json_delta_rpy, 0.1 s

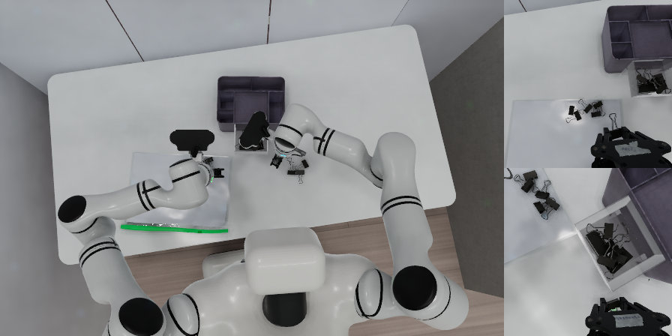R 342 -82 48, 2 0 -100, 81 -58 1, 26. L 309 122 124, 20 -3 -98, -14 -99 0, 24. Camera 119 28 1183, 17 -2 -98, -13 -99 0

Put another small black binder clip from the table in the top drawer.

{"right": {"position": {"x": 1.6, "y": 2.5, "z": 19.6}, "rotation": {"roll": 1.0, "pitch": -1.4, "yaw": -7.5}, "grip": 0.24}, "left": {"grip": 0.00}}
